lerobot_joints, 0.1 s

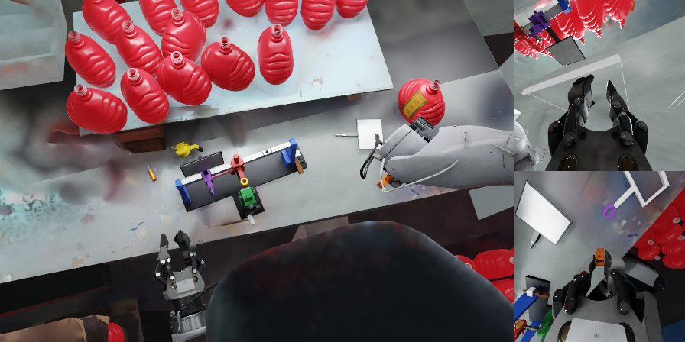R joints 27 -45 -66 -98 115 36 -26, 388 -378 66, 13 -23 -96, -87 -50 0, 16. L joints 119 -76 -63 -116 -70 -37 -13, 334 162 235, 99 0 14, -5 94 35, 20. Camera 163 35 1042, 31 -8 -95, -26 -97 0
{"right_j1.pos": 26.9, "right_j2.pos": -45.0, "right_j3.pos": -65.8, "right_j4.pos": -98.1, "right_j5.pos": 115.0, "right_j6.pos": 35.9, "right_j7.pos": -25.8, "right_grip.pos": 13, "left_j1.pos": 119.5, "left_j2.pos": -75.8, "left_j3.pos": -63.0, "left_j4.pos": -116.0, "left_j5.pos": -70.2, "left_j6.pos": -36.8, "left_j7.pos": -12.9, "left_grip.pos": 17}

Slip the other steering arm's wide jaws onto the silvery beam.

{"right_j1.pos": 31.8, "right_j2.pos": -43.1, "right_j3.pos": -66.9, "right_j4.pos": -104.1, "right_j5.pos": 114.7, "right_j6.pos": 35.9, "right_j7.pos": -30.0, "right_grip.pos": 0, "left_j1.pos": 119.5, "left_j2.pos": -75.8, "left_j3.pos": -63.0, "left_j4.pos": -116.0, "left_j5.pos": -70.2, "left_j6.pos": -36.8, "left_j7.pos": -12.9, "left_grip.pos": 17}
